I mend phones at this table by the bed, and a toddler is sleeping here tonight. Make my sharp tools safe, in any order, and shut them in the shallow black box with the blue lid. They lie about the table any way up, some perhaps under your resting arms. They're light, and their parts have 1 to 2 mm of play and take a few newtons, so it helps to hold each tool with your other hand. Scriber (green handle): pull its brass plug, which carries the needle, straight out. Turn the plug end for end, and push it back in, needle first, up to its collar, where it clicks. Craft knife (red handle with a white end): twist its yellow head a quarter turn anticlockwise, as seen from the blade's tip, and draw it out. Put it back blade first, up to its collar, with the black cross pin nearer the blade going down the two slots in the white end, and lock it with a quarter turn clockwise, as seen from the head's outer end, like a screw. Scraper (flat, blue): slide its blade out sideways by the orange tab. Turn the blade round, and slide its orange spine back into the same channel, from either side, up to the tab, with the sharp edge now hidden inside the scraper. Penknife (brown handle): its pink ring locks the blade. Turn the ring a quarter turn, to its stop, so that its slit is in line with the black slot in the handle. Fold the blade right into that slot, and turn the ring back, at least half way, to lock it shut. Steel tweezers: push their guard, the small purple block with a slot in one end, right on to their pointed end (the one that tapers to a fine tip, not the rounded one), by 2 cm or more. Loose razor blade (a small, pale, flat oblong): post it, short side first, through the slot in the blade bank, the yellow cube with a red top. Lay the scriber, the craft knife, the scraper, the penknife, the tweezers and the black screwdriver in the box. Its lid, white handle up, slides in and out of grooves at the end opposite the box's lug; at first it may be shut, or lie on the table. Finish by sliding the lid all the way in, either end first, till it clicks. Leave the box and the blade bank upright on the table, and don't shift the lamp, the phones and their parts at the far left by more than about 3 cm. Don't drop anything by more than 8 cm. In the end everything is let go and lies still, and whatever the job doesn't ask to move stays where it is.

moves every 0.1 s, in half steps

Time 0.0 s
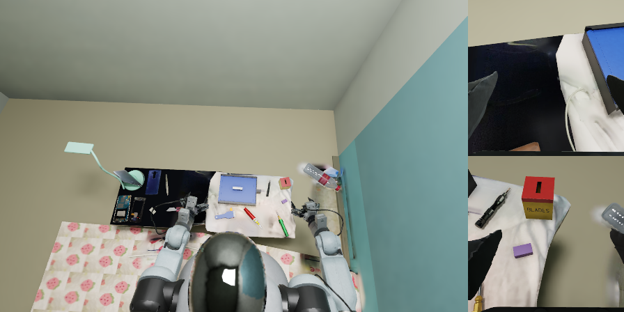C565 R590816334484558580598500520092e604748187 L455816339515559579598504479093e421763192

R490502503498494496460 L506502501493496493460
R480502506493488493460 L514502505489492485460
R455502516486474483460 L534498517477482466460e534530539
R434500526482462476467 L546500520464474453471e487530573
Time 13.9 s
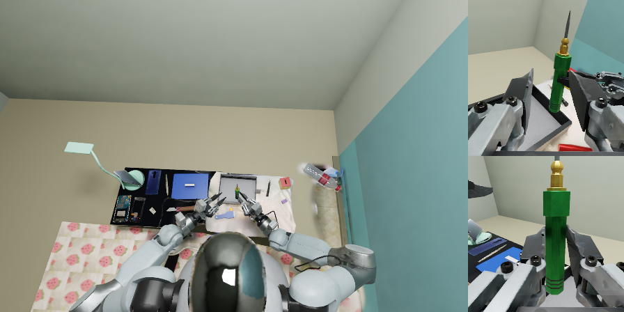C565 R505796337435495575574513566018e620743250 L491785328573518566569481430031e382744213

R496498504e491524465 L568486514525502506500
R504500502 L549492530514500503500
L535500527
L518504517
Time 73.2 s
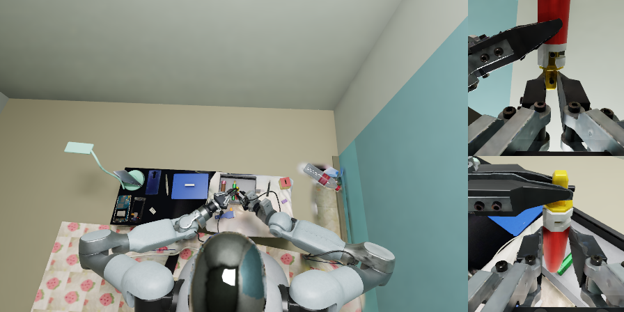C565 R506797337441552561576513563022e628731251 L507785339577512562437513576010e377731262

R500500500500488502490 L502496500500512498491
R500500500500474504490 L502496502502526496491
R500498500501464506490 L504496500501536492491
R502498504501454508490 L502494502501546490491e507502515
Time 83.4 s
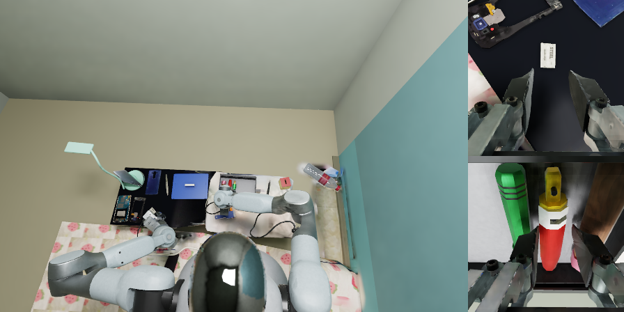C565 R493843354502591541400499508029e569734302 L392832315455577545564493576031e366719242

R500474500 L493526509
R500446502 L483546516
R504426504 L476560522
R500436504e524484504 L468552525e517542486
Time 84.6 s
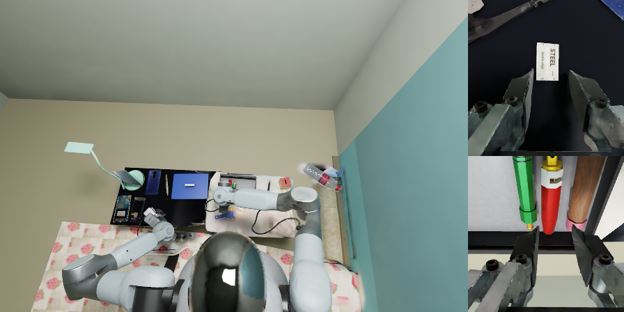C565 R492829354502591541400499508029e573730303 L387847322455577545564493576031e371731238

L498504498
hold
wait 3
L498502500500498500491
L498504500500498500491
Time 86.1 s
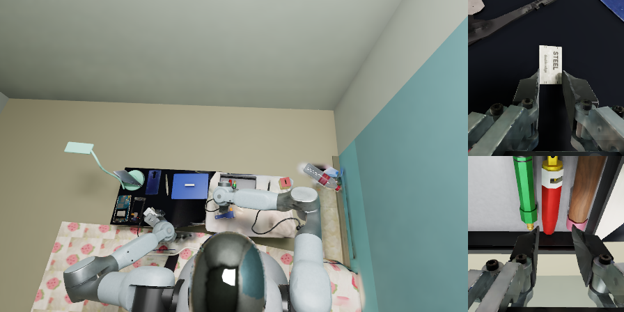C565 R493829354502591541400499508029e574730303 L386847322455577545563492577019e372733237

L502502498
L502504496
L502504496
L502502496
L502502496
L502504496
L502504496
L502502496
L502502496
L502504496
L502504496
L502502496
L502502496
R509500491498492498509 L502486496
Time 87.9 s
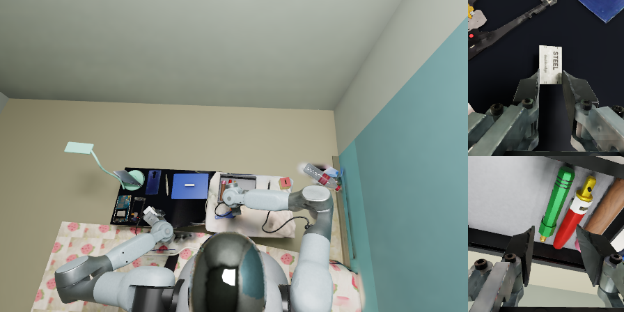C565 R502828345497594534403506477037e586722302 L391839321459579546573498569019e369726237

R593490419483422485500 L599476505481564510500e492484501
R603490414483418487500 L620486499479576514490
R603490412483420489500 L627486501479586516490
R604490408485420493500 L631484506485590517504
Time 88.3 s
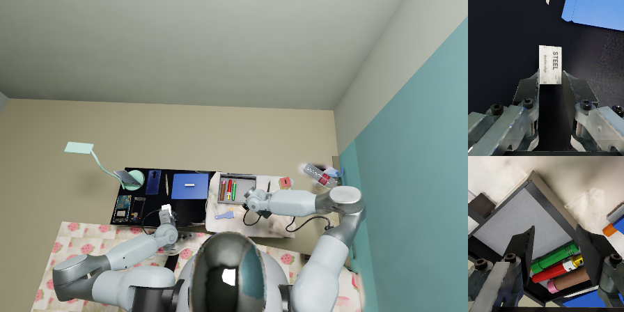C565 R522826328489598519435507425037e605705297 L414836321478583552597516516019e368724239

R602490409488418495500e561390468 L629482505490590519500
R606492406488418497500e542376474 L631486500494588519490
R608490410490418499500 L631484504500588518490
R601492419492430501500 L631484502506588520504e510514519
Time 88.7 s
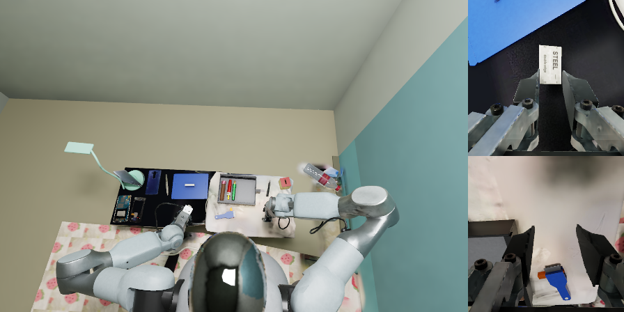C565 R542824310482598504490502401037e615684290 L440834322502583556582531452019e369724244

R586494428492438503500 L631484500512588519500e510516527
R560496450494458505500 L630486498516588521490
R542498470496478502500 L627486501520586520490
R519500486498490500500 L627488501526584520504
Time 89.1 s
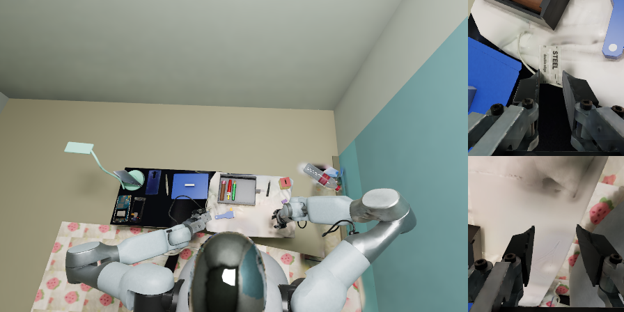C565 R553823301480598496517499401037e618676285 L467831322527577558532549419019e372728252

R506500495 L623490503530584521500
L624490499536582521490
L623488503542580518490
L622492499544576518504
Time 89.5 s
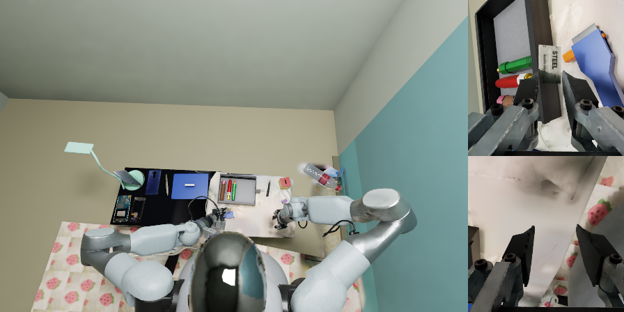C565 R553823301480598495517499401037e618676285 L494829321551567554476572435019e379732266

L619492503550574518500e547528558
L621490503554572517490e553530555
L617494506558568517490
L616490518560564517504
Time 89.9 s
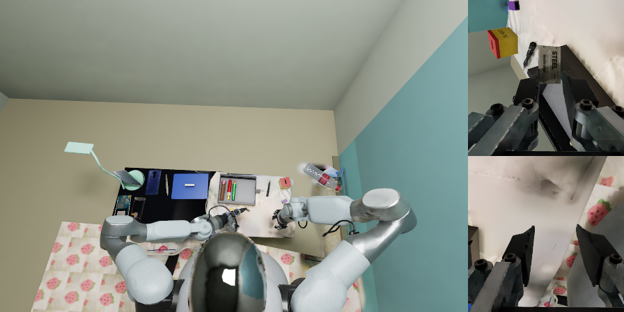C565 R553823301480598495517499402037e618676285 L520826322571553546445583490019e391737279

L609492528560558519500
L599490553558552523490
L595488570555550527490
L590484588555546527504
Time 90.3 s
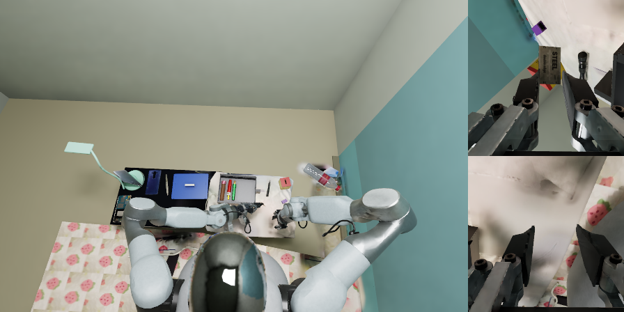C565 R553823301480598495517499402037e618676285 L542824332580548537440566545019e409735296

L589482592557546527500e593472570
L584488591557546527490e596470560
L583486597554544525490
L583484595554542523504
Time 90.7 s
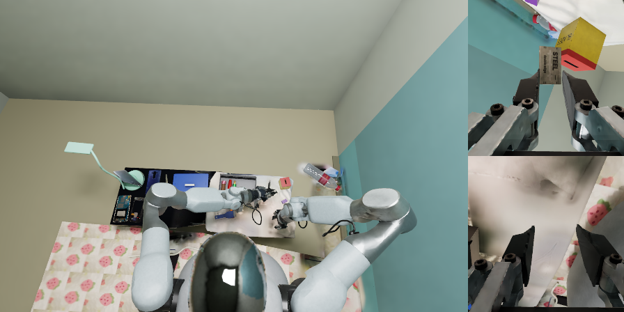C565 R553823301480598495517499402037e618676285 L562820348583549528455529584019e430729308

L579484595554542523500
L559496575544532518490
L542498567533522513490e563500504
L517514537517512509504e532520493
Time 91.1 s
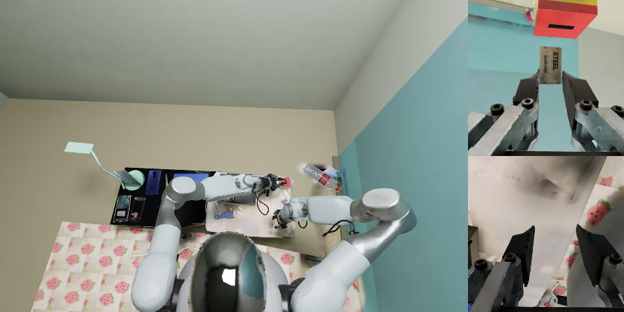C565 R553823301480598495517499402037e618676285 L575818360583551523474499596019e447726313

L508518521506502501500
L499516506502500502490
L498506502
L498500502500500500504
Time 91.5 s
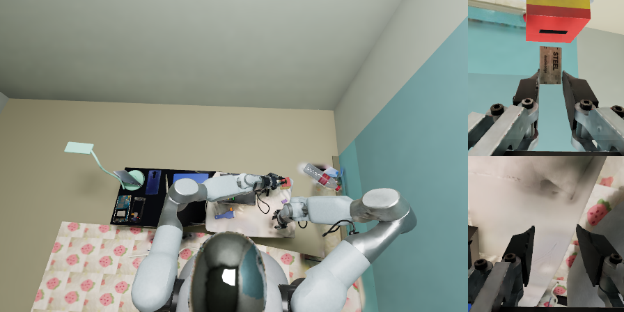C565 R553823301480598495517499402037e618676285 L575821362583551523474497597019e449728312

hold
L498500502500500500490
hold
L500498500500500500504
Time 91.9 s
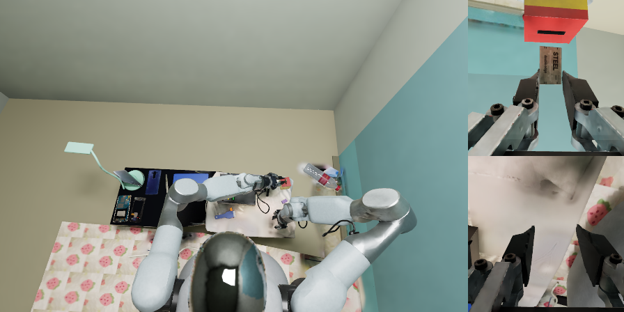C565 R553823301480598495517499402037e618676285 L575821362582551524474497597019e449728312

hold
L500500500500502500490
L498504500
L498508502500500498504
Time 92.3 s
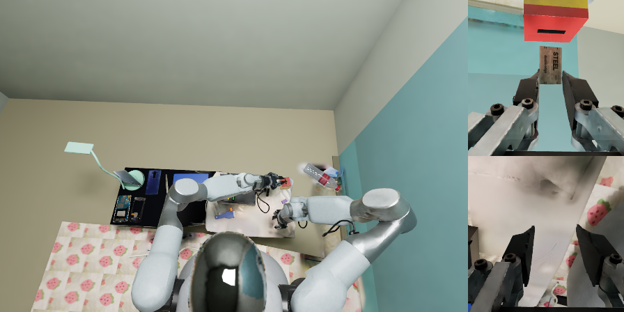C565 R553823301480598495517499402037e618676285 L575821362583551523475498597019e449728312

L496514500
L498516498500498500490
L500516500e497526486
L502518500500500500504e501530484
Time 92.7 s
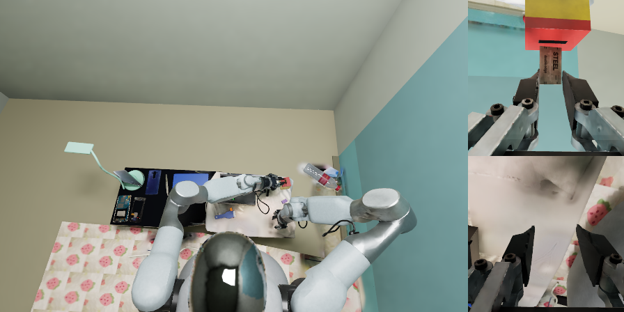C565 R553823301480598495517499402037e618676285 L576824362583550523474497597019e450732310

L500520502
L497524508500500502490
L494526503
L490526499498498504504
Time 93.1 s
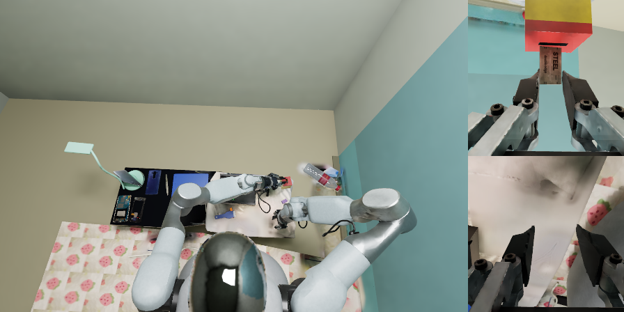C565 R553823301480598495517499402037e618676285 L578824363584548523475498597019e452734308

L488526495e495518488
L485526493498500504490e493516491
L483524493496500504514
L492506503500500502514
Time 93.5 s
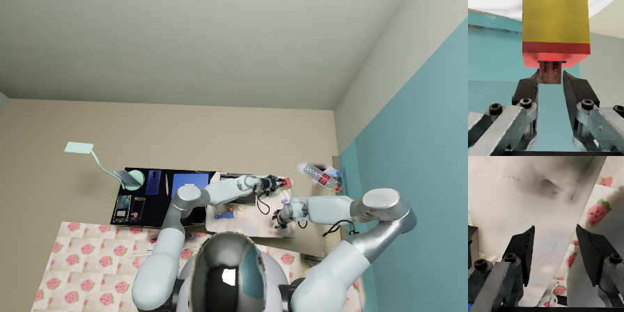C565 R553823301480598495517499402037e618676285 L576829361583551523475498597024e451736307

L497498506500498500511
L497498506
L498498504
L498498504
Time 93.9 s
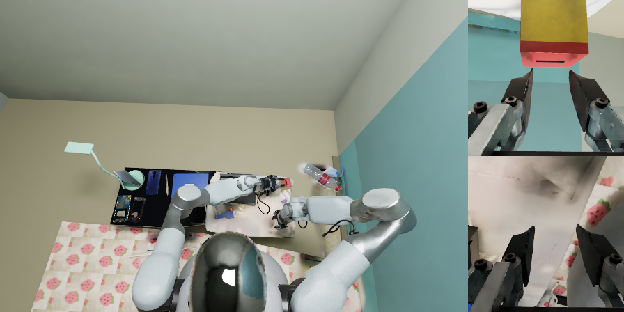C565 R553823301480598495517499402037e618676285 L576828362583551523474498597032e451736307

L496498504
L496498504
hold
hold
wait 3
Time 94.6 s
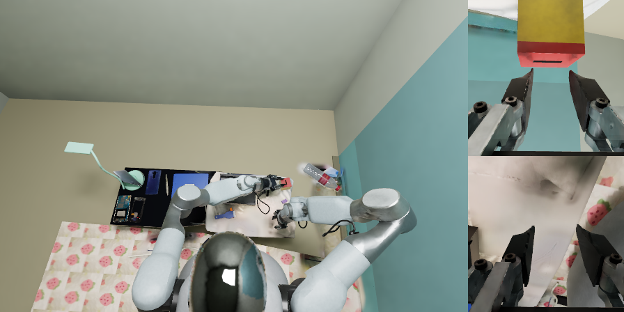C565 R553823301480598495517499402037e618676285 L575828362583551523474498597032e451736307

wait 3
L496486498
L490472497
L477448494494496499500
L467434487488492495500
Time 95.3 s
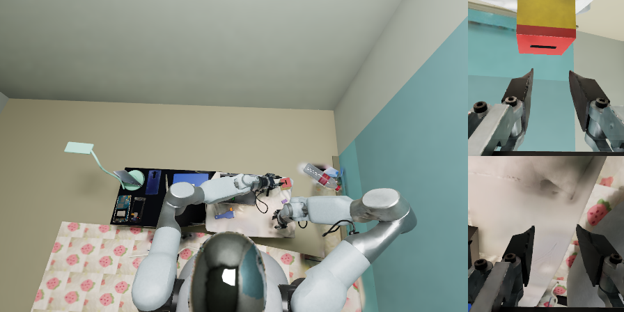C565 R553823301480598495517499402037e618676285 L571822362582551525471501596032e443733308

L452442482471478487500e409500490
L440462479454464482500e405522470
L421478473436450476500
L411478472425442471500
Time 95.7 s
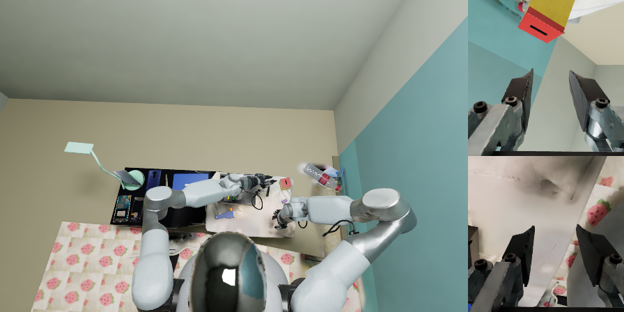C565 R553823301480598495517499402037e618676286 L555814361580551531446540574032e423736302

R488502501 L405476474425438465500
R476502504 L406474476426438462500
R447506513 L405476474426440462500
R426510521 L404472479428440460500
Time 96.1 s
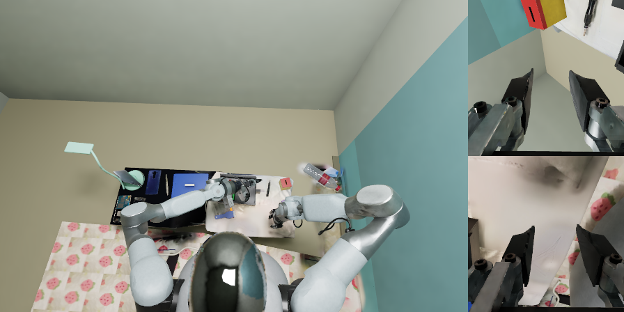C565 R546824302480598495517498402037e614678290 L534810357577550540442581510032e403741287

R398512527 L404474480430438458500
R384514530 L402478481430438458500
R374514533 L402478481430440454500
R374514533 L400476483431440452500e443504403
